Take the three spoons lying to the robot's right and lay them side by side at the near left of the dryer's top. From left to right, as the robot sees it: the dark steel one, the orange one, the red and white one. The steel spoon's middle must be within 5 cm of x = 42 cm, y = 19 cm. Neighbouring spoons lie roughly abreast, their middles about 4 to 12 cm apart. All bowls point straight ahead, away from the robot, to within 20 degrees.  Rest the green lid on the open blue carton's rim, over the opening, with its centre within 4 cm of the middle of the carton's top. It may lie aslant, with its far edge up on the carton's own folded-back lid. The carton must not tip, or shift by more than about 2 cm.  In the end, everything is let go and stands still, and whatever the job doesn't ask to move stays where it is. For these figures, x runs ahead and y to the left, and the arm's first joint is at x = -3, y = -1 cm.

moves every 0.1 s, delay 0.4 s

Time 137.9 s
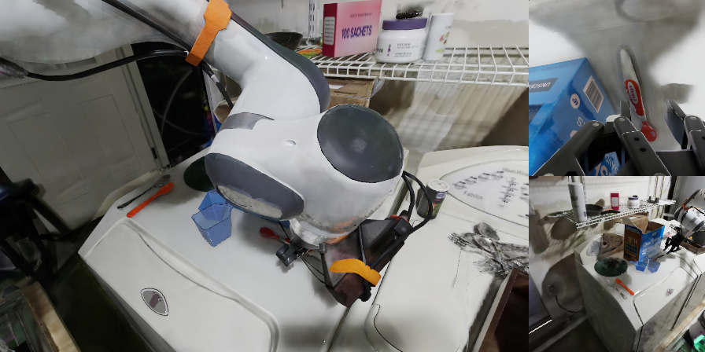C534 R514604342494587550423528443034e414485312

R501497502502497501500
R501498501
hold
hold
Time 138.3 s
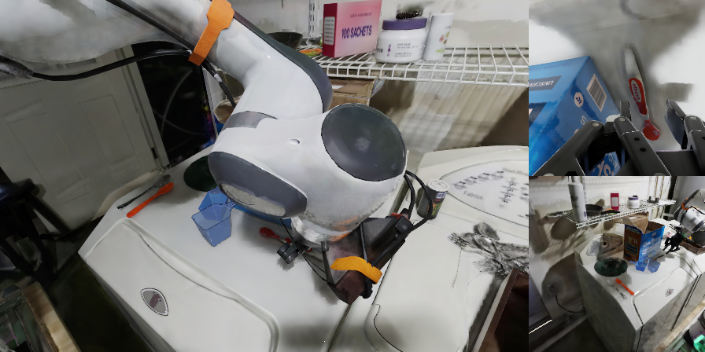C534 R514604343494586550423528442034e415486312

hold
hold
hold
hold
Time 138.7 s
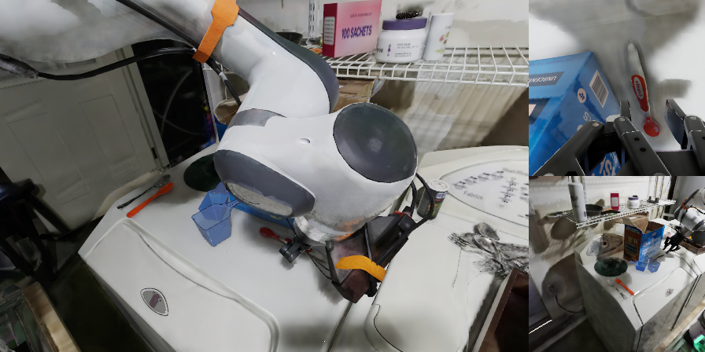C534 R515603343492585551424528441034e416486312

hold
R499504502
R499508505
R497518510
R496527514
R497530515
R499530513
R501525509497501498500
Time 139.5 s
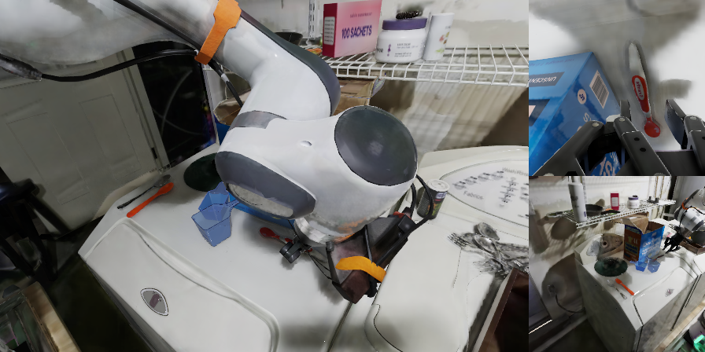C534 R514604344492585552424529441034e417487313

R502519506497501498500e506504500
R504512503498501497500e504502497
R504507501498501497500
R504504497498501498500
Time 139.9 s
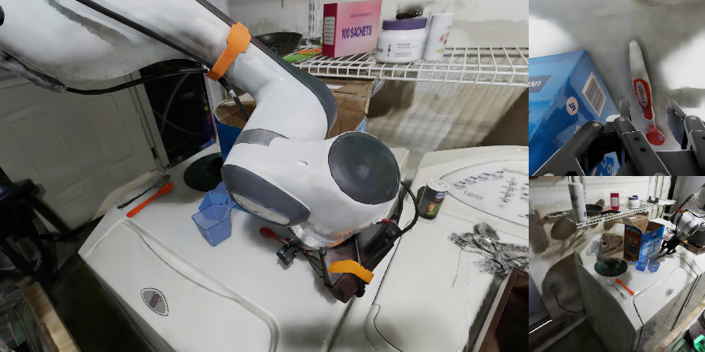C534 R512612349490584553424528441034e419489316

R504502497498501498500
R503502497498501498500
R503502497498501498500
R503502498498501498500
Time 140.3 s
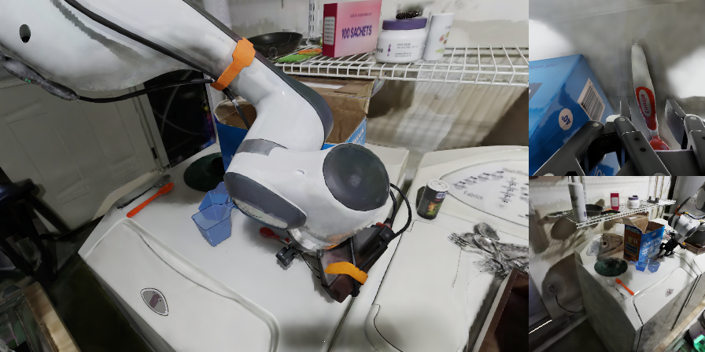C534 R513615351490584553424528441034e421490316

R502502498498501498500
R501502498
R499502498
R498502497
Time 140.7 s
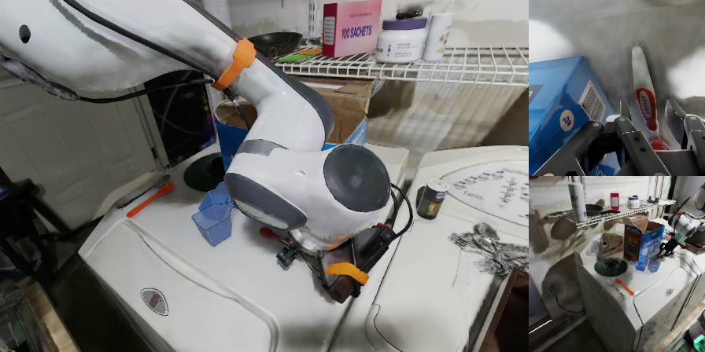C534 R513615351491585552424528441034e421490316

R497502497
R497502497
R497503497499500500466
R497503497499500500466
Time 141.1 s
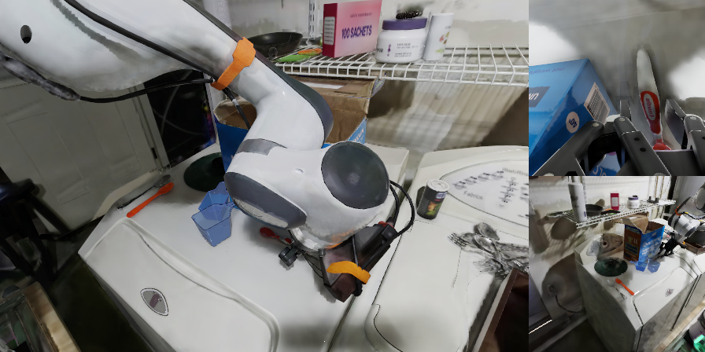C534 R514615351492585552425529441034e421490316

R496503498499500501469
R496502500499500501479
R497501501499500501484
R497501501500500501484
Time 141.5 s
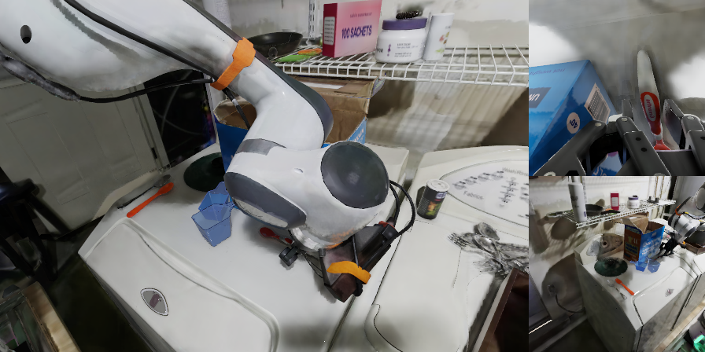C534 R514615350492585552424529441021e421490316

R497501500500500501484
R497501500
R497501500
R497501500
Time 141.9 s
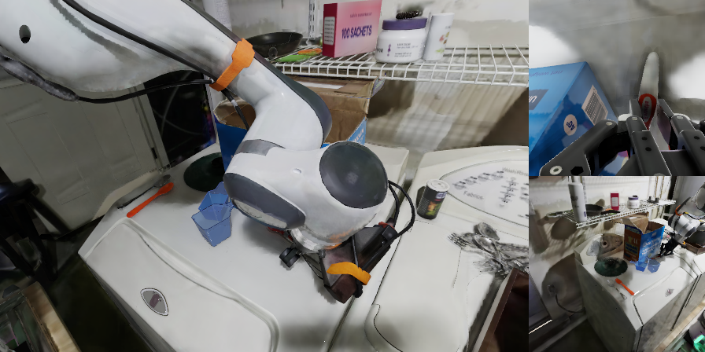C534 R514615350492586551425529441016e421490315

R497501500
R497501500
R497501500
R497501500
R497496497
R498490494
R500471483
R502453473
R495432468501504501490
R486416469501507502490
R459424488500516503490
R433438508499523504490
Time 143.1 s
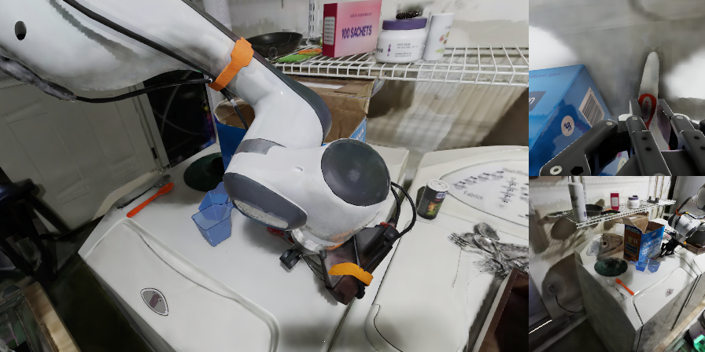C534 R515614347492587549425528439016e419489314

R413459528498528504490
R403475539498530502490
R401483543499532501490
R403486540500533500490
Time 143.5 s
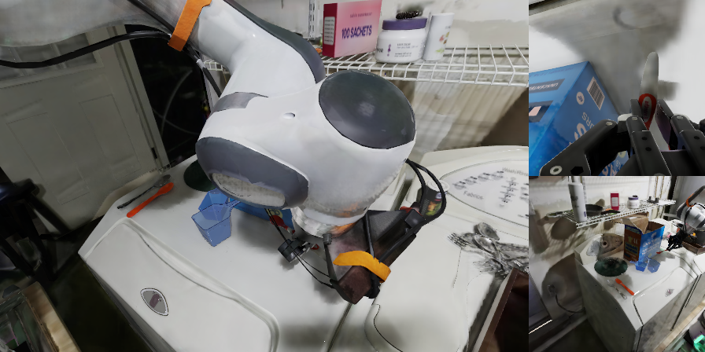C534 R512594338498589545418525448016e406481304

R407487537501534499490
R411487534501534499490
R416488532502535498490
R420490532502535498490
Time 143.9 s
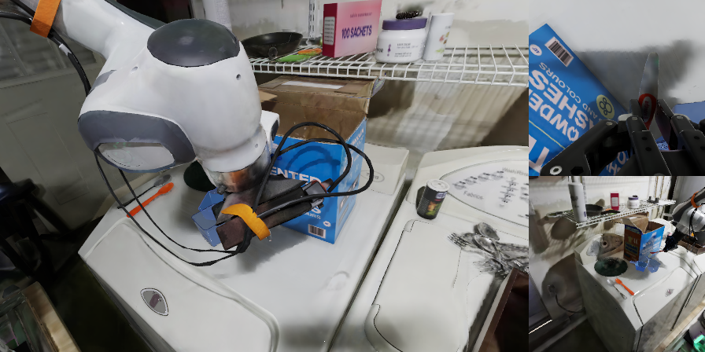C534 R486590351510592538406521473016e383475291

R424491533503536497490
R427492534504536496490
R431493536505536495490
R433493538506536494490
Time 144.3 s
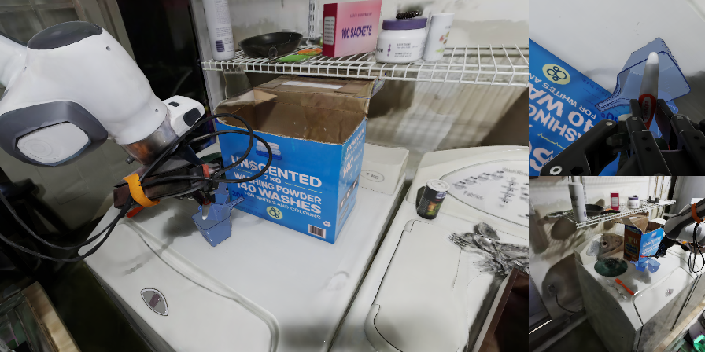C534 R460588366523592533403523504016e361476286

R438505537507533495490
R441517536507531496490
R457537526506523499490
R472552521504516501490
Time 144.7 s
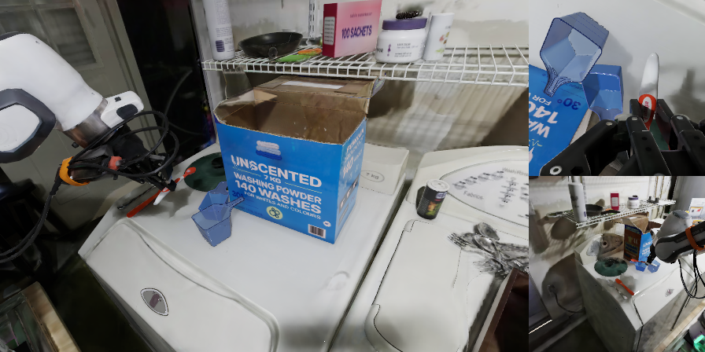C534 R437588379538589525411528536016e341483287

R486554516504510503490
R492555514504507505490
R493542513504505507490
R493530513504504507490
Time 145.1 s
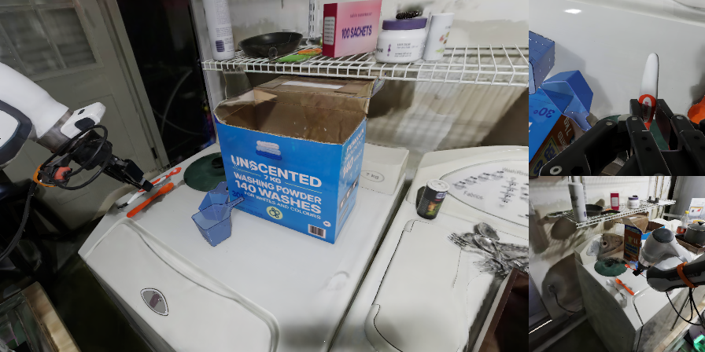C534 R422598386551584519424533555016e329489295

R492516514504503507490
R492508514504503506490
R492503514503503505490
R493500514503503504490
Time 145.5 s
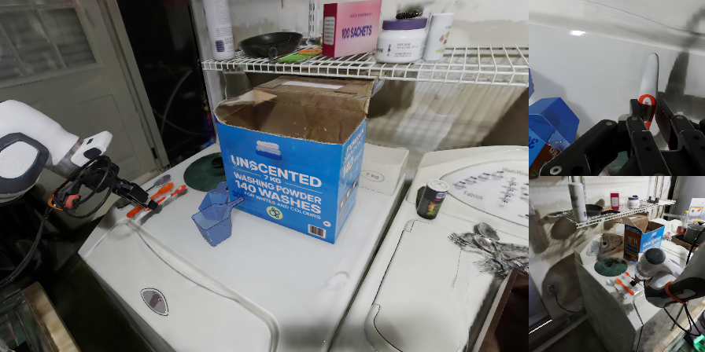C534 R422612386552584517426534558016e331489308

R493498515503503504490
R494497515503503504490
R495496514503503504490
R495496514503503504490
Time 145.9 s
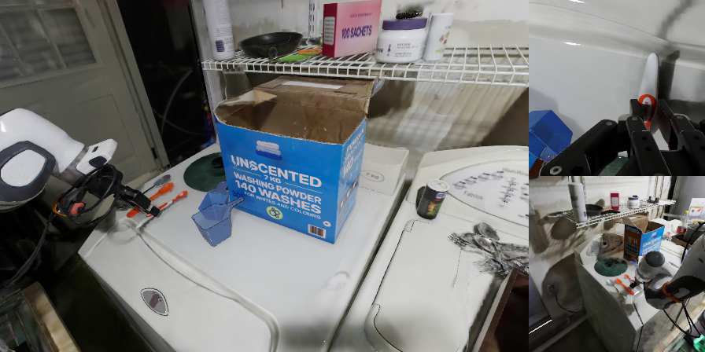C534 R422615386551585517426532558016e334488312

R495497511503502504490
R497499507501502503490
R498500502
hold
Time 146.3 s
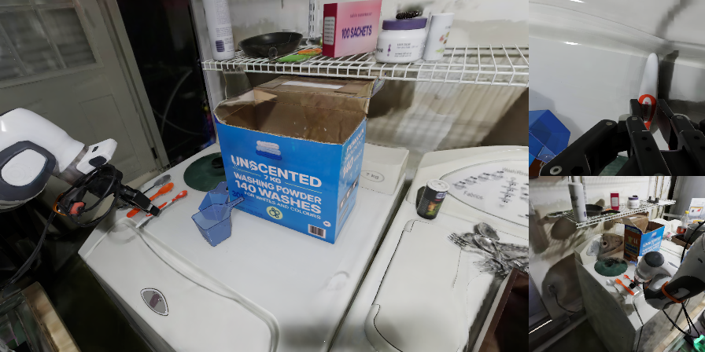C534 R421615388550585518426531559016e334488312

R500500498
R500500498
hold
hold
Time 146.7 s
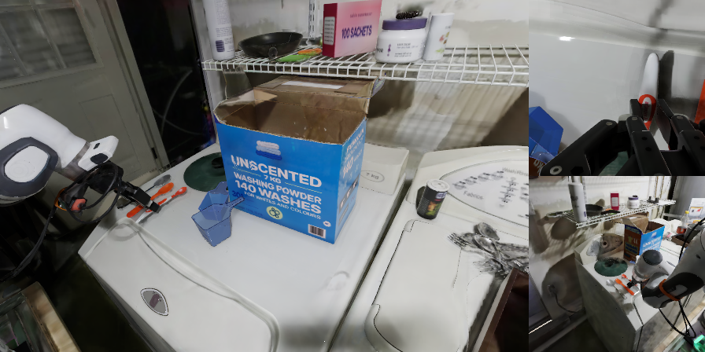C534 R420614390548585519426528561016e335487312

hold
hold
R500499500500499499525
R500499500500499499525
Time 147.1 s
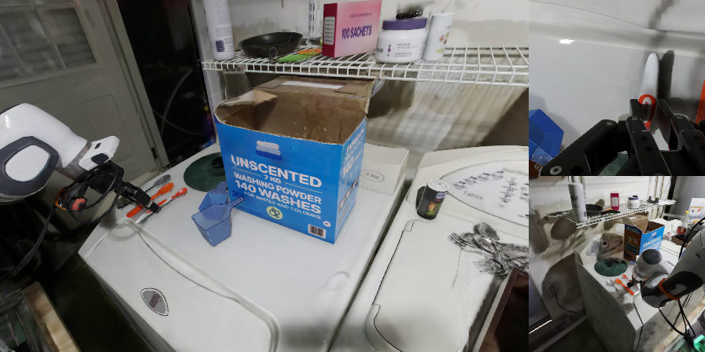C534 R420615390548586518426528561016e336487312

R500499500500499499524
R500499500500499499515
R501499499500499499507
R501499499
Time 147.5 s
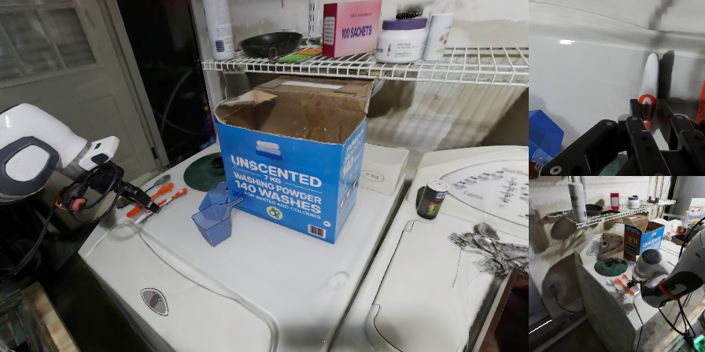C534 R420615390548586518426528561024e336487312

R502499499
R502499499
R502499499
R502499499
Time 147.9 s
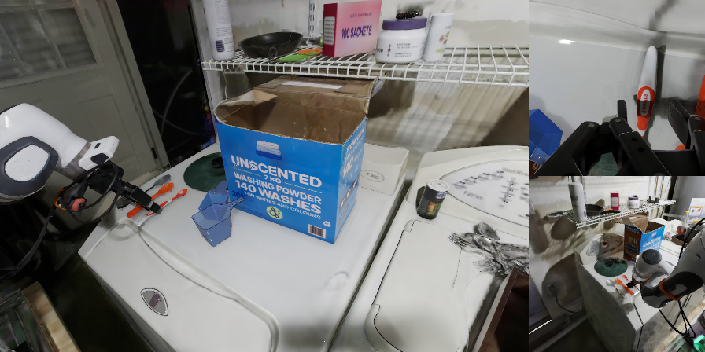C534 R420615390548586519426528561040e336487312

hold
hold
hold
hold
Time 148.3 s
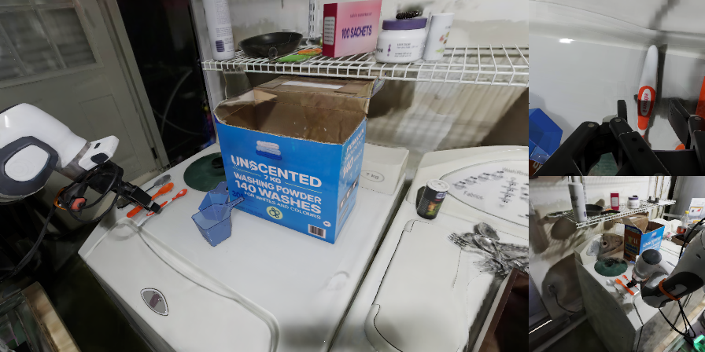C534 R420614390548586519426528561040e335487312

R496494498
R493488497
R492471502499500503500
R493458506498501505500
R512453525496501509500
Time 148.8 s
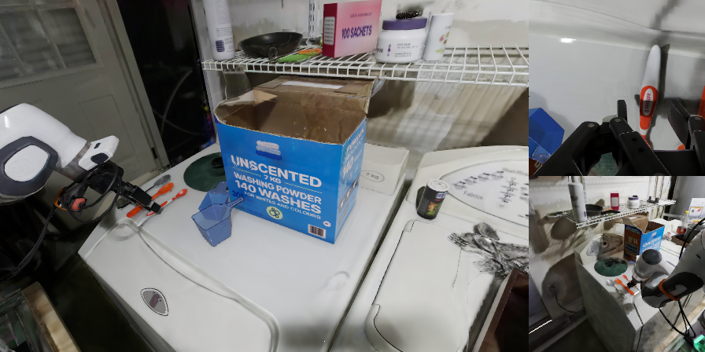C534 R421614390548586519426529561040e335487310

R529453543495501513500
R546462556493502517500
R557470563491502521500
R557485563491502523500e619469557
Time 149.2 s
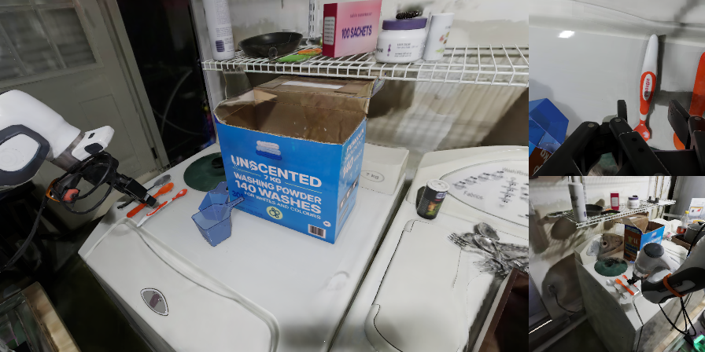C534 R419604391545587519425526561040e335486306

R545492555495501521500e615474541
R533498547498501518500
R524495542500502516500
R516493535500503512500
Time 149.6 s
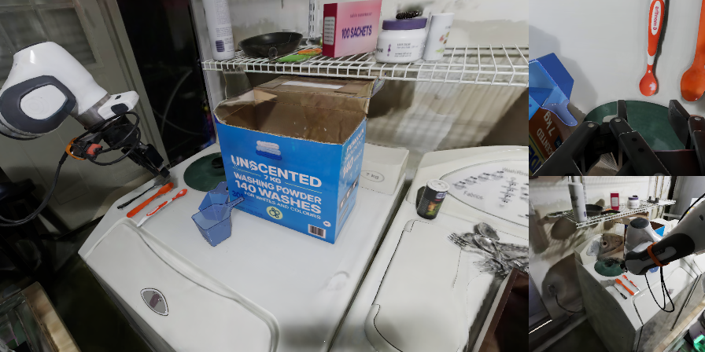C534 R433594404536593510423523560040e345483313

R522489537499503511500e527511533
R524491534498503509500
R537497544496502512500
R543503546494502511500
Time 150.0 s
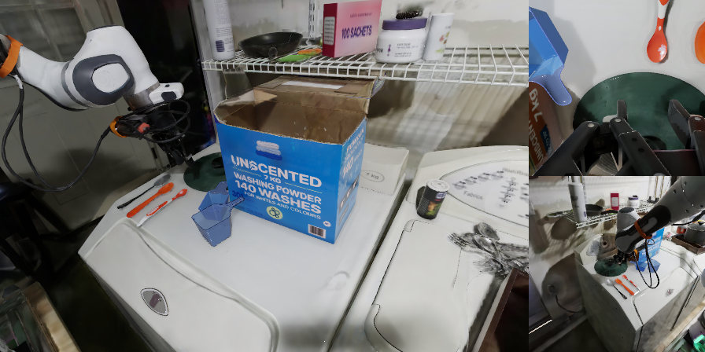C534 R443596415521598507420512559040e367480324

R548507548492501511500
R542509541493501507500
R534507534494501505500
R523502525496500502500
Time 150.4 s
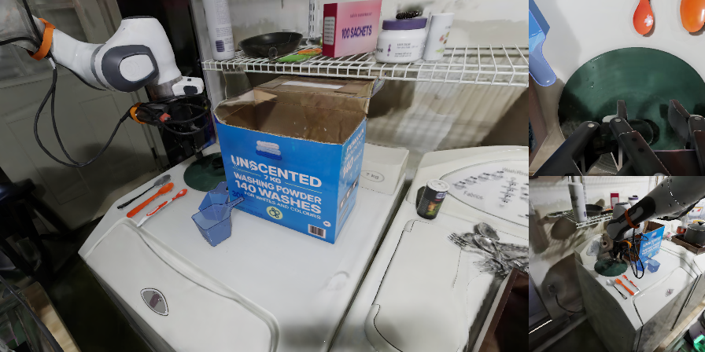C534 R448594425507599507420501560040e374485335

R515495519
R512489514
R510486510
R510485508
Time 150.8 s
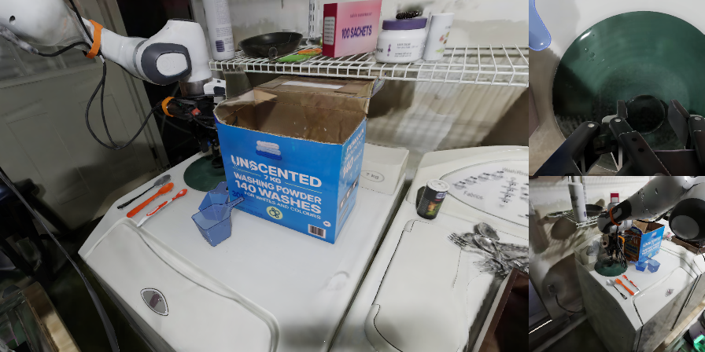C534 R457599433500600501421499561040e378494349

R510487506
R507491504
R503496502
hold
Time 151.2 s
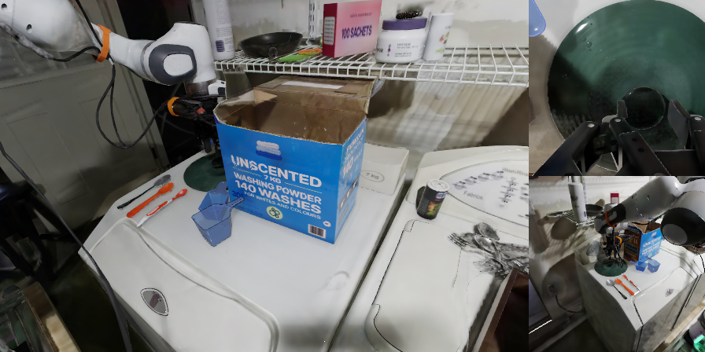C534 R458599435500600500420500560040e379498353

R497501500
R498501499
hold
hold
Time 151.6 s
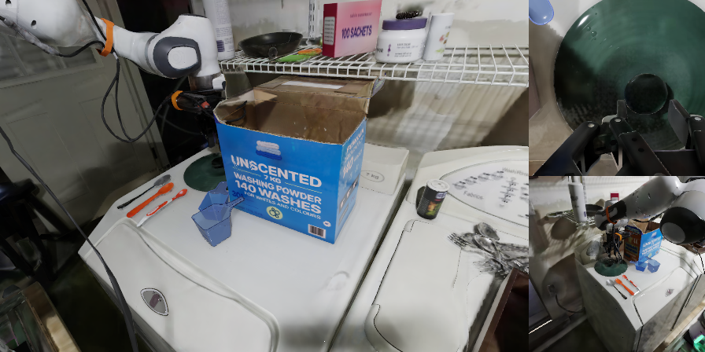C534 R460596436499600501421499561040e381498353

R500500498
R500500498
R500500498
hold
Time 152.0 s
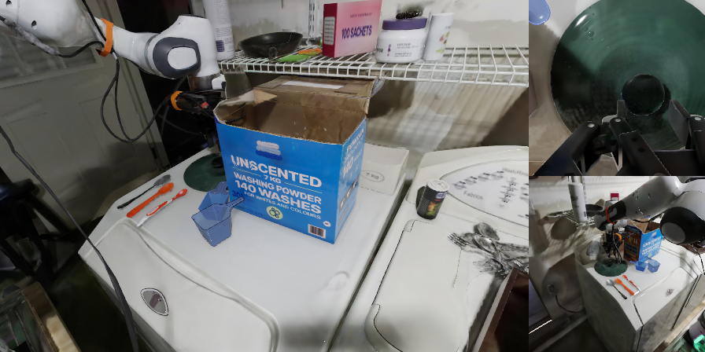C534 R460597437499600501420499561040e381498353

R500500498
R500500498
hold
hold
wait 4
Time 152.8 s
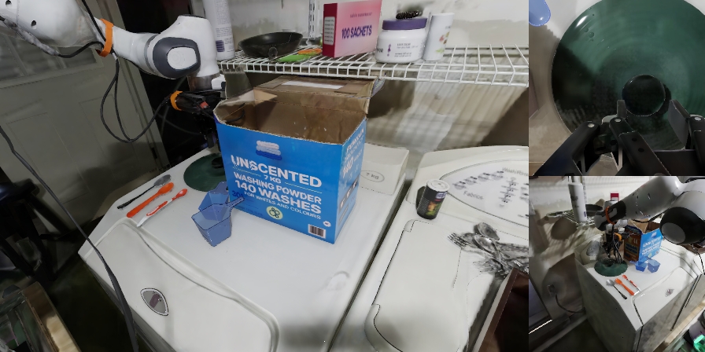C534 R460597436499600500421499561040e381498353

hold
hold
R500503501501500500538
R500506502501500500538
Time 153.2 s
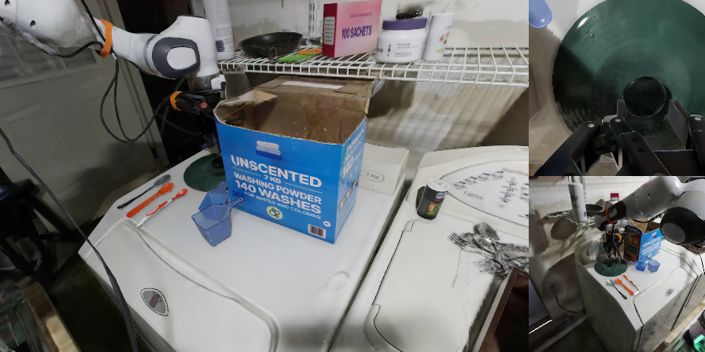C534 R460597436500600500421500561040e381498353

R500515504501500500535
R500523507501500500526
R499530509501500500517
R500535511501500500509
R501535510
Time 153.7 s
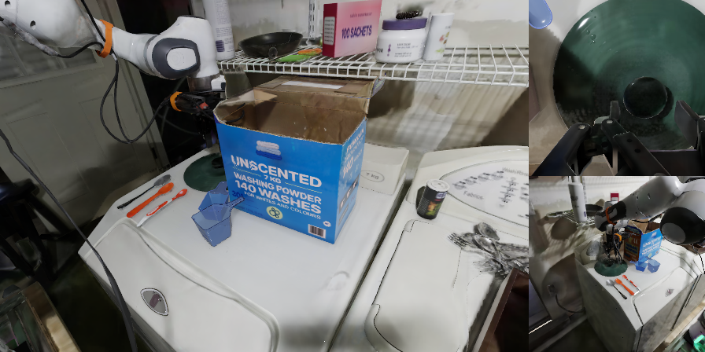C534 R460597435500600500421500561060e380498353

R502533509
R503528508
R503523508503500502500
R503517508503500502500
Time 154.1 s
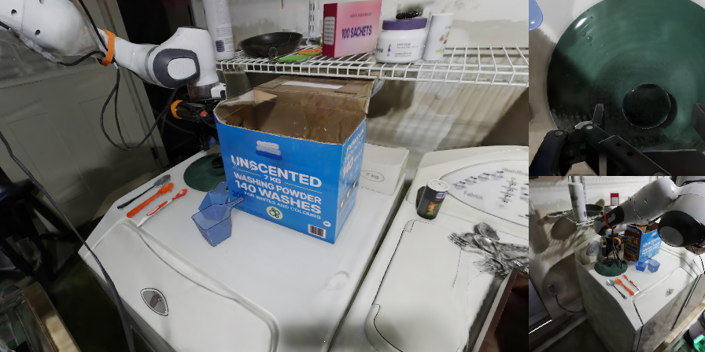C534 R459605436501600498421502561078e380500355

R503513507503499502500
R502509507503499502500
R502507508503499502500
R501507508503498502500
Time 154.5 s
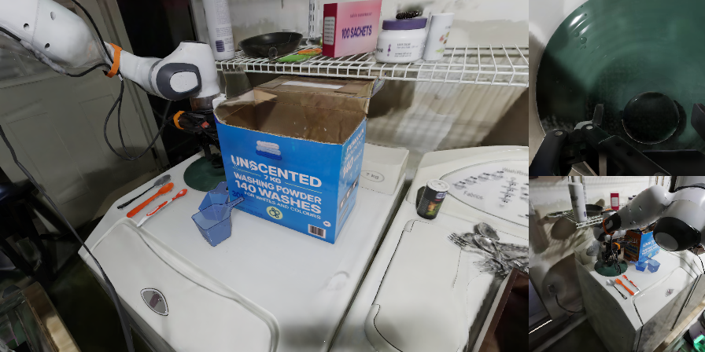C534 R459611436501600498422502562078e380503357

R501506508503498502500
R502506508503498502500
R502505506502499502500
R503504504
R502501504
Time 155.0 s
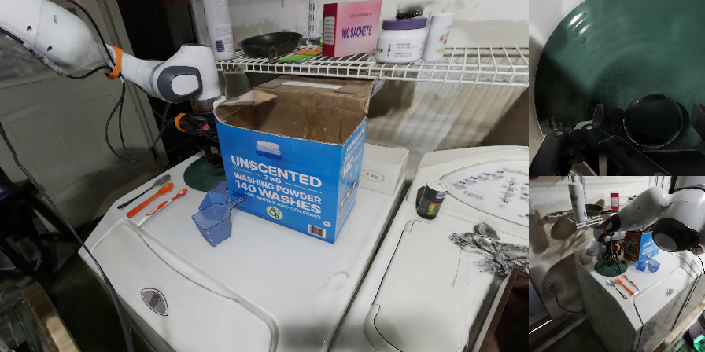C534 R459612436501600498422502562078e380503358

R501500504
R500499504
R499499502
hold
